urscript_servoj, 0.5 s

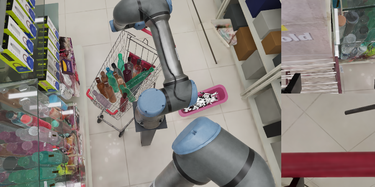R joints -170 -159 -78 -24 78 -130, -57 -1023 -236, -19 -19 -96, 75 -66 -1, 87. L joints -46 -53 -110 -85 71 41, 371 303 436, 48 0 -88, -3 -100 -2, 88. Camera 78 -1 1015, -5 -35 -94, -99 13 0
servoj([-2.9606, -2.7736, -1.3634, -0.4154, 1.3543, -2.2747]) # right
rq_move(1) # right
servoj([-0.8015, -0.9224, -1.9245, -1.4841, 1.2369, 0.7207]) # left
rq_move(0) # left

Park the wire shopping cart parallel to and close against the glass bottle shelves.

servoj([-2.9195, -2.7485, -1.4162, -0.3901, 1.3700, -2.2714]) # right
rq_move(0) # right
